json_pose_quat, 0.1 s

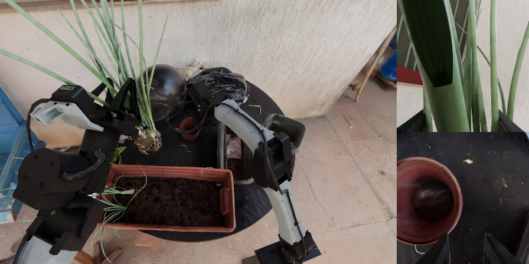R 532 -183 124, 41 -3 -91, -8 -100 -1, 30. L 360 53 541, 81 -46 36, -55 -80 24, 50. Camera 37 -3 800, 55 -17 -82, -30 -95 0
{"right": {"position": [0.532, -0.183, 0.124], "rotation": [0.006, 0.977, -0.040, 0.211], "gripper": 0.030}, "left": {"position": [0.360, 0.053, 0.541], "rotation": [0.310, 0.561, -0.071, 0.765], "gripper": 0.050}}

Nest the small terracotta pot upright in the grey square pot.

{"right": {"position": [0.536, -0.177, 0.116], "rotation": [0.012, 0.975, -0.050, 0.216]}, "left": {"gripper": 0.047}}
